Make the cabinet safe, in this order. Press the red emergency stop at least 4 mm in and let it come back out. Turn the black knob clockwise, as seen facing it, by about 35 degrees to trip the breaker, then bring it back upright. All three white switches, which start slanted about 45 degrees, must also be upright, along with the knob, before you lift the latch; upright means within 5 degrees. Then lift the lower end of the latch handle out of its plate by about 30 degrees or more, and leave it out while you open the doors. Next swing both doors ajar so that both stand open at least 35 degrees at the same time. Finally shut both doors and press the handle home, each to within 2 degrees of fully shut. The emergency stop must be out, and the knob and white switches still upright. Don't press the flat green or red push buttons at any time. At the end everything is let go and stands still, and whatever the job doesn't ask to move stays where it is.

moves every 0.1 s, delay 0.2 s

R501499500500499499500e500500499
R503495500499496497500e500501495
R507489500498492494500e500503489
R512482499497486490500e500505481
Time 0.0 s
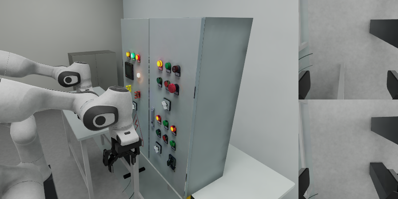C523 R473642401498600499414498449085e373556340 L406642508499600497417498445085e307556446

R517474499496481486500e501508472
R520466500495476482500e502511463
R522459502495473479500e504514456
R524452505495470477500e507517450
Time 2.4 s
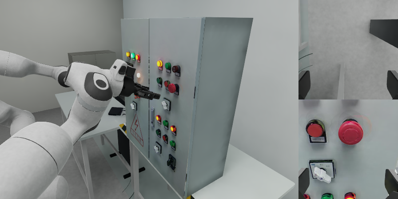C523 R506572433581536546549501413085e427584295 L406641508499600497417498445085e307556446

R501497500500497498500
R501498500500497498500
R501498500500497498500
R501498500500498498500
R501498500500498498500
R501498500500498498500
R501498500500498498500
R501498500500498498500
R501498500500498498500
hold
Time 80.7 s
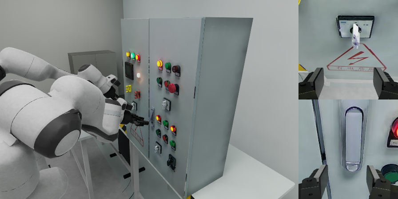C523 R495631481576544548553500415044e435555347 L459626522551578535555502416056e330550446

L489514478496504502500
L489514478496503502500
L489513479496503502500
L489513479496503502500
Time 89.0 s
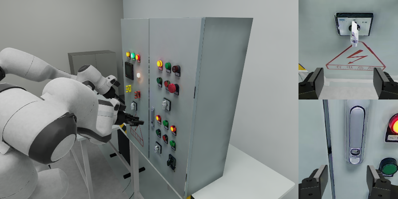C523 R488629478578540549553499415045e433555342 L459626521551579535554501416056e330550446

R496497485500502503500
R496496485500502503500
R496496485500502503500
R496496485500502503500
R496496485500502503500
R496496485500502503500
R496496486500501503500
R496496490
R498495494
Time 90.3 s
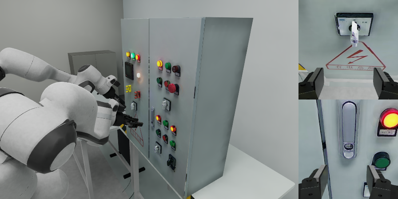C523 R487630474578542547552499415045e434557338 L459626522551579535554501416056e330550446

R500496499
R500496500
R501495500
R501496500
R501496500
R501496500
R501496500
R501496500
R501496500
R501497500
R501498501
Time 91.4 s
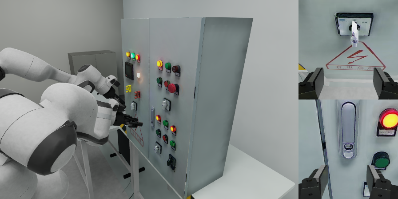C523 R487629474577542547552500415045e435557337 L459626522551579535554501416056e330550446

hold
hold
hold
hold
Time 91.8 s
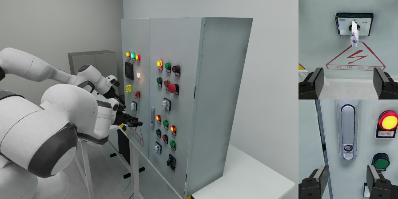C523 R487628474577542548552501415045e435558336 L459626522551579535554501416056e330550446

hold
hold
hold
hold
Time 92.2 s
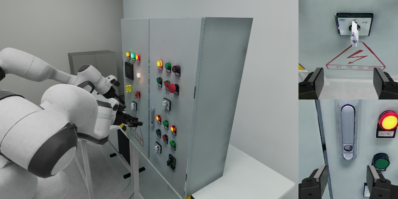C523 R487628474577542548552501415045e435558336 L459626522551579535554501416056e330550446

hold
hold
hold
hold
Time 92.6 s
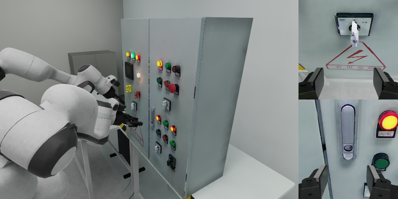C523 R487628474577542548552501415045e435558336 L459626522551579535554501416056e330550446

hold
hold
hold
hold
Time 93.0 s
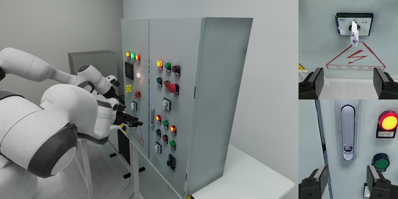C523 R487628474577542548552501415045e435558336 L459626522551579535554501416056e330550446

done
